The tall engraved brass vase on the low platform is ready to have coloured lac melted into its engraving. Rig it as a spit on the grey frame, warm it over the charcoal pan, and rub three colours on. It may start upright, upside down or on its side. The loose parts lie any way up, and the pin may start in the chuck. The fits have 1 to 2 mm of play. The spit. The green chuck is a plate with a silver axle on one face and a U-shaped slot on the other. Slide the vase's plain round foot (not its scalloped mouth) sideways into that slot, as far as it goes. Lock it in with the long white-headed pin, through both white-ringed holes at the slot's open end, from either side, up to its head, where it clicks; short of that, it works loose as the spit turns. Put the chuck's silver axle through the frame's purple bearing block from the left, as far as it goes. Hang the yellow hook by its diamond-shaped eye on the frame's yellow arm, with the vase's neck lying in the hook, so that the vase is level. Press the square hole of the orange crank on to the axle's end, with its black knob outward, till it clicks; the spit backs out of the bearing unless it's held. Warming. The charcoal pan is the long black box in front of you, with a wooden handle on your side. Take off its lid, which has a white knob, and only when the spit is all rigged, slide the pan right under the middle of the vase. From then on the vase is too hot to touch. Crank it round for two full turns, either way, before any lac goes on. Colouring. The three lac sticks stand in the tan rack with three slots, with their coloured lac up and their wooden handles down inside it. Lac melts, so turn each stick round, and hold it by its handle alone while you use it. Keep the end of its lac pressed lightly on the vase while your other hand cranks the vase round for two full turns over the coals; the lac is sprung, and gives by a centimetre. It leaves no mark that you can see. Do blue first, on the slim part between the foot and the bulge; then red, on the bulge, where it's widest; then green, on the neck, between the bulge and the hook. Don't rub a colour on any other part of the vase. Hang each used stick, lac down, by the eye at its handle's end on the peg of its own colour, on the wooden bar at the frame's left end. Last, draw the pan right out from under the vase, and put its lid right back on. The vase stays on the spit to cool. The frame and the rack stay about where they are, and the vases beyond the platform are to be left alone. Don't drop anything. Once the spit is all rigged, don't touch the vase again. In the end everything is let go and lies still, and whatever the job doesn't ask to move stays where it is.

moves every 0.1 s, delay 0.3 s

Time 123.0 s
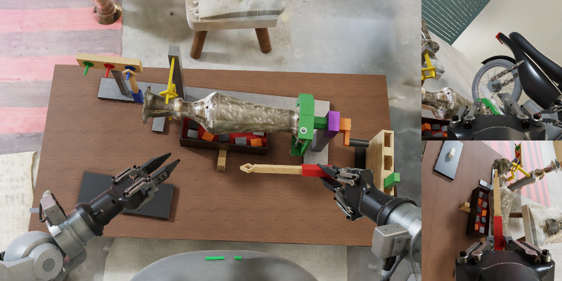C572 R549706304454567559505436576015e644613209 L486707307579506561546429447037e367643227

R483512525495509517490 L546491518498504486500
R482512519496506513490 L531494517499503490500
R486509515498504508490 L518497515500501494500
R492504508499502504490 L507501508
R496500503 L502501503
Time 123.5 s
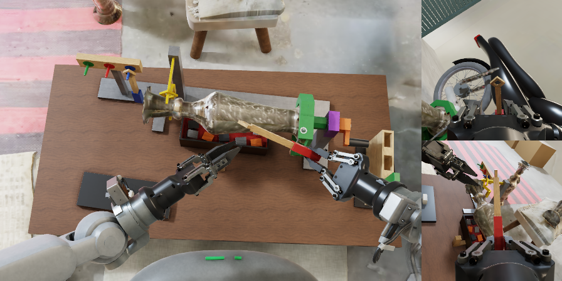C572 R543708313442554561543456579015e646627210 L514701312583487554521418447037e377672233

hold
hold
hold
hold
hold
